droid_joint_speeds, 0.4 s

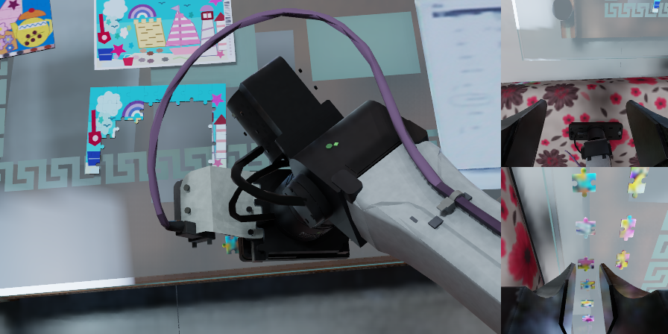R joints 34 113 82 -49 -12 -55, 313 -74 23, 2 27 -96, 100 0 2, 26. L joints 10 85 111 -87 6 9, 277 340 294, 50 -1 -87, -1 -100 1, 87. Camera 155 -28 704, 32 1 -95, -7 -100 -3

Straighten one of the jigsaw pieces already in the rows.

[0.01, 0.04, 0.00, 0.01, 0.00, 0.01, 0.71, 0.00, 0.00, 0.00, 0.00, 0.00, 0.00, 0.00]
